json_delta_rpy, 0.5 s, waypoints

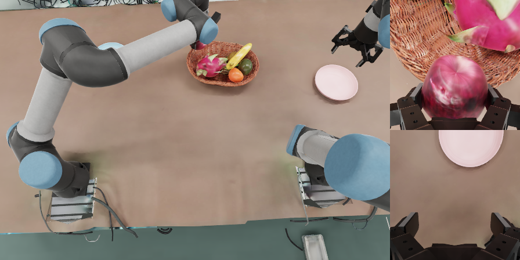R 328 -536 313, 0 -2 -100, -68 -73 1, 85. L 593 -27 133, 0 3 -100, -84 54 2, 66. Camera -181 8 985, 36 0 -93, -4 -100 -1

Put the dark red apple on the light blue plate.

{"left": {"position": {"x": 6.2, "y": 139.9, "z": 30.0}, "rotation": {"roll": 10.5, "pitch": -7.6, "yaw": -0.7}, "grip": 0.47}}
